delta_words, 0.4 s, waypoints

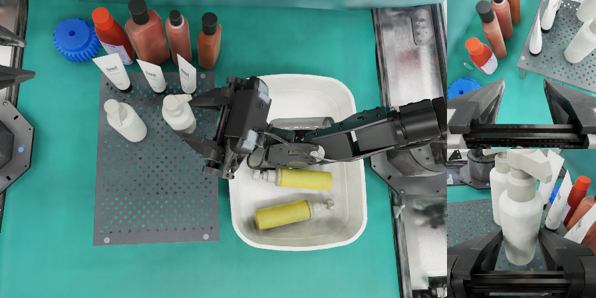R -39 479 138, -90 33 28, 26 -10 96, 41. L -270 414 206, 68 68 27, 36 0 -93, 46. Camera 691, 5 98 18, 100 -5 0

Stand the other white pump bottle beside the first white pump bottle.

R left 10 up 2 near 1 tipnear 3 cw 3 tipleft 4 close 41 L right 0 open 1
